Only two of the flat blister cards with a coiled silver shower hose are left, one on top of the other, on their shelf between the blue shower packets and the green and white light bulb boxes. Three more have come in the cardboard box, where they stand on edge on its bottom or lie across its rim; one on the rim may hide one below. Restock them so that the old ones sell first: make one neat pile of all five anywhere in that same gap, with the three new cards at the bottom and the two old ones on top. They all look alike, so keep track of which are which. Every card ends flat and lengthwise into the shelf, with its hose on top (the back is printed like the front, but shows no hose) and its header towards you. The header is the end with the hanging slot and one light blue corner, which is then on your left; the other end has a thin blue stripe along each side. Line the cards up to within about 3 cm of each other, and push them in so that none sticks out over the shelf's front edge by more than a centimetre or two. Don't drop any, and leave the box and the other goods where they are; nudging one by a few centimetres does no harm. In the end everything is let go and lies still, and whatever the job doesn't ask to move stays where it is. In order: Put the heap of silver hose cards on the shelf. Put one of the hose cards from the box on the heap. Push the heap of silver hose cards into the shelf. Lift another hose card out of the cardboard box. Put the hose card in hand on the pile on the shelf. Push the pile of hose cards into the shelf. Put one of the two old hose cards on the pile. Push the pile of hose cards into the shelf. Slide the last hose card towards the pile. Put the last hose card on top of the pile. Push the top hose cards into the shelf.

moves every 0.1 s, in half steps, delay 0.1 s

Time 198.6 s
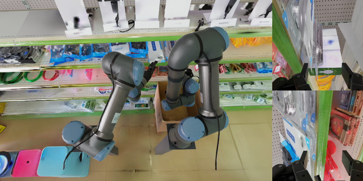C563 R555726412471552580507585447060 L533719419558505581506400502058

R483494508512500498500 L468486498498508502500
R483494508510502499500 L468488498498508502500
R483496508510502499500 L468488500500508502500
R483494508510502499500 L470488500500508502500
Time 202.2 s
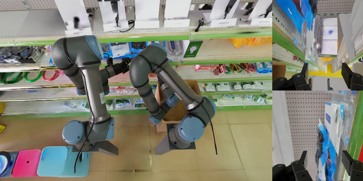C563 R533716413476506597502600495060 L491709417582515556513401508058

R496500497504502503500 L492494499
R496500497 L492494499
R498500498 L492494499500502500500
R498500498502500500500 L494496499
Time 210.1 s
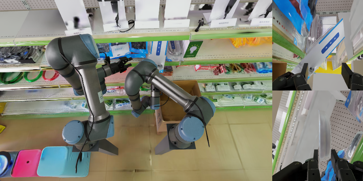C563 R533731417502442582534577554023 L487708416584515553513401508058

R496530485525518495490
R497520490515510496490
R497520490513514496490
R495524489515518494490
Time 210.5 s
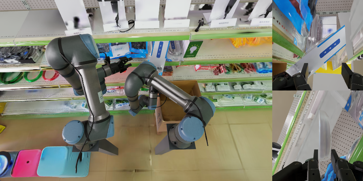C563 R532735415507433574541570559023 L487708416584515553513401508058

R494528485519522492490
R496528483518524488490
R496528483516526486490
R498524488512524487490
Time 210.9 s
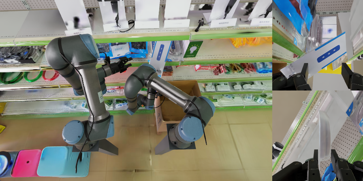C563 R531738413512426566550562560023 L487708416584515553513401508058

R498522486510526487490
R498522484510528485490
R496518485508524487490
R498516488504524486490
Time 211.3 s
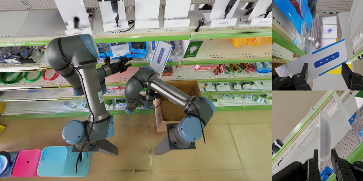C563 R530743410517420557567551553023 L487708416584515553513401508058

R498516488502528484490
R497516490504524486490
R497514490502524486490
R497514490502526484490
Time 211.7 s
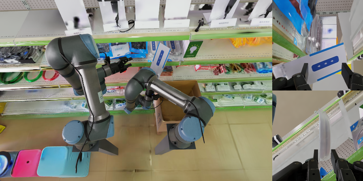C563 R530745409518417553579544543023 L487708416584515553513401508058

R500514488500526484490
R497512490500524484490
R499510490498524484490
R497510490498524484490
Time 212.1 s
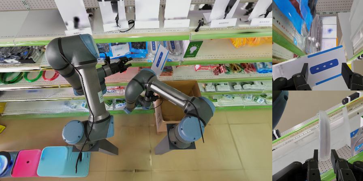C563 R529747407518415550589536529023 L487708416584515553513401508058

R499508490498524484490
R497508490498526484490
R497508492498524484490
R499508492498524486490
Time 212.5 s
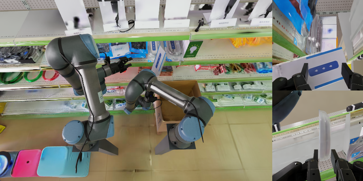C563 R529748405517414548596526513023 L487708416584515553513401508058

R499506492496522483490
R499506492496524483490
R499504494497514490490
R499504496498516488490
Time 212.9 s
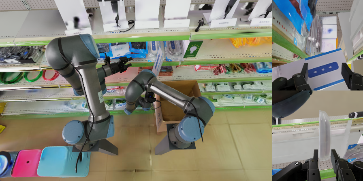C563 R529749404516413548598517499023 L487708416584515553513401508058

R499504496496518485490
R499504494496524481490
R499502494494524481490
R499500494495526479490
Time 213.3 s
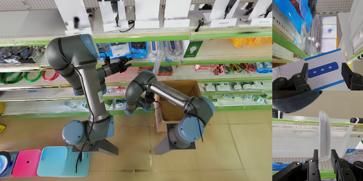C563 R528749404514413548599508486023 L487708416584515553513401508058

R499500496494522481490
R499500496495524479490
R499500496493528477490
R499496496492534471490
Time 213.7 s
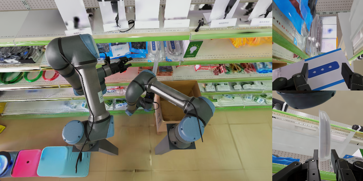C563 R528749403510413549596495471023 L487708416584515553513401508058

R499494496492534471490
R498496498494520481490
R500498500497508494490
hold
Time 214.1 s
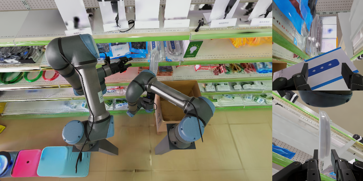C563 R528748402506414551587480456023 L487708416584515553513401508058

hold
hold
hold
R500494498498512488490
R500490500493524477490
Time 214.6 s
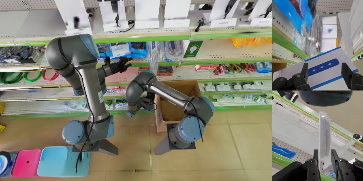C563 R528748402506415552587479455023 L487708416584515553513401508058

R500484502490532468490
R501484504490530468490
R503480504488528468490
R505478505488528466490
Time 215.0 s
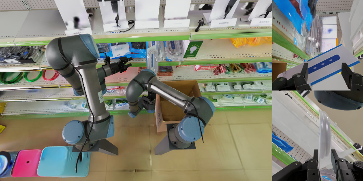C563 R528745403500417556572461442023 L487708416584515553513401508058

R509474507488524470490
R511472508488522470490
R509476507489516478490
R509478507489514480490
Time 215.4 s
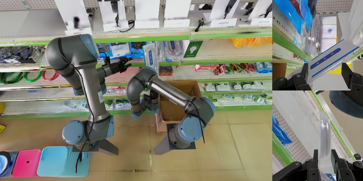C563 R529741404494422562555446437023 L487708416584515553513401508058

R511478508490510485490
R515472508488512482490
R513476508490510485490
R513476508490508487490
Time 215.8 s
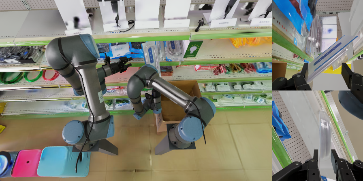C563 R531736405490428569542434437023 L487708416584515553513401508058

R515478508489506488490
R517474508489506488490
R517474508489508488490
R517474508489508488490
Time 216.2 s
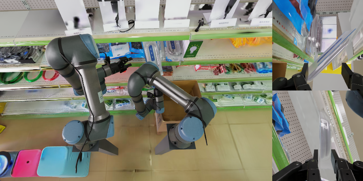C563 R534732406488434574534427440023 L487708416584515553513401508058

R511482506491506493490
R513484506491504495490
R515482506491504495490
R519476507489504492490
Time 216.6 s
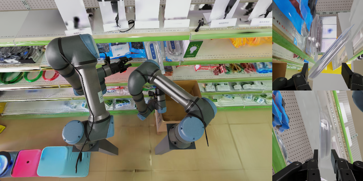C563 R536729407487438578528423443023 L487708416584515553513401508058

R519476509489504492490
R519476509489504492490
R521476509489504492490
R515482506491504495490
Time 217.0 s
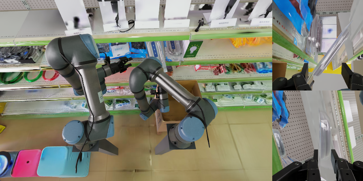C563 R540724409486445583522417449023 L487708416584515553513401508058

R515484506490504497490
R517482506490504497490
R523478507488504496490
R523478507488504496490
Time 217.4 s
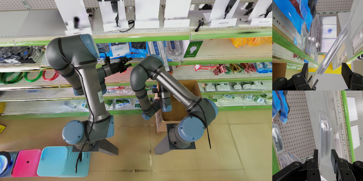C563 R543721410487450586519414453023 L487708416584515553513401508058

R523480507488504496490
R523478509488504496490
R521482507488504496490
R521482507488506496490
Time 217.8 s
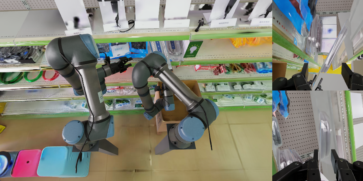C563 R547716412488458590515410460023 L487708416584515553513401508058

R523484507488506496490
R527482510488506498490
R527484510488506498490
R527484508488506498490
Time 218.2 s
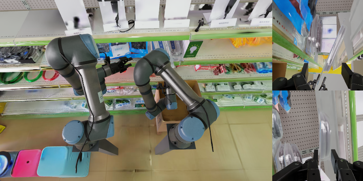C563 R551713413491465593512407466023 L487708416584515553513401508058

R527484508486506498490
R521488507490504499490
R521490507490506499490
R525492509490506497490
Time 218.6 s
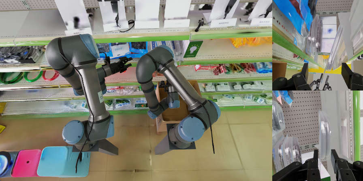C563 R556710414493472596510404473023 L487708416584515553513401508058

R531492510486508498490
R531492510486508498490
R529492510486508498490
R529492510488508496490
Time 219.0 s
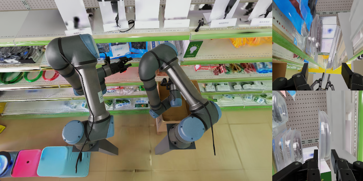C563 R561709416498480598507402481023 L487708416584515553513401508058

R529496512488508496490
R529498512488508496490
R528500514488508498490
R525502511490508499490
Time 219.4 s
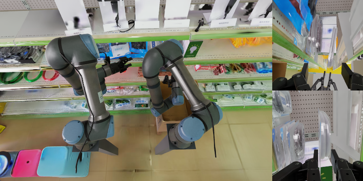C563 R565708418502487599505401487023 L487708416584515553513401508058

R523502511490506497490
R521502509492506497490
R519500509492506497490
R513500506494504499490
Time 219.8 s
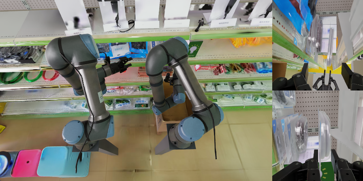C563 R570708420506494600502400494023 L487708416584515553513401508058

R511504508
R507508509498502500490
R507510509
R505510509496502499490
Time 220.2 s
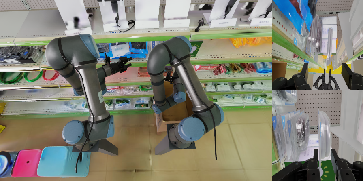C563 R572709422508496600502400496023 L487708416584515553513401508058

R505510507
R503508506496502499490
R505506507
R505506507
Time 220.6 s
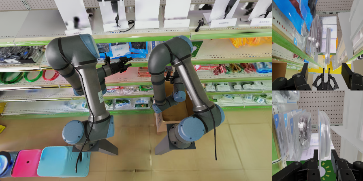C563 R573710423509498600501400498023 L487708416584515553513401508058

R503504506
R503506504
R501506504498502500490
R504506503
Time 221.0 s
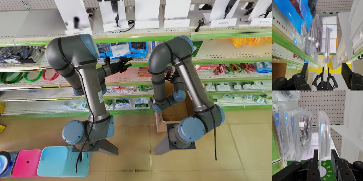C563 R573711424509498600501400498023 L487708416584515553513401508058

R501506504
R503504504
R501506504
R504506503498500498490
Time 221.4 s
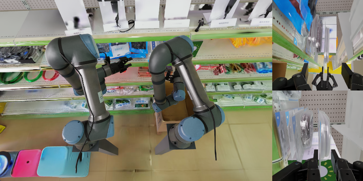C563 R573711425510499599501400499023 L487708416584515553513401508058

R504506503
R503506504
R503504504
R501504504498502500490
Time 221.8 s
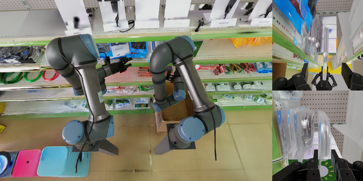C563 R574712425510499599500400499023 L487708416584515553513401508058

R502504502
hold
hold
hold
